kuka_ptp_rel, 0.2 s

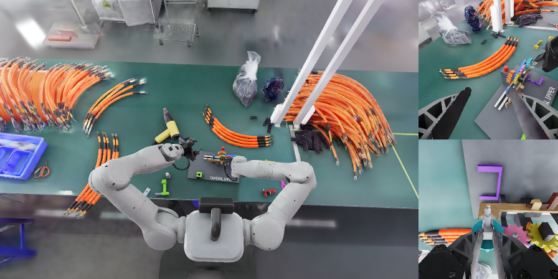R joints 9 -49 -38 -112 -42 3 56, 460 -139 107, 52 -4 -85, 5 100 -2, 14. L joints -58 -52 78 -121 -102 -7 -3, 468 94 289, 55 -55 -62, -80 -57 -20, 58. Camera -104 26 1395, 48 0 -88, 3 -100 1

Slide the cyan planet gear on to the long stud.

R: PTP_REL {A1 -0.04, A2 -0.22, A3 0.12, A4 0.72, A5 0.17, A6 -0.46, A7 -0.33}
R: GRIP(0.0)
L: GRIP(58.9)
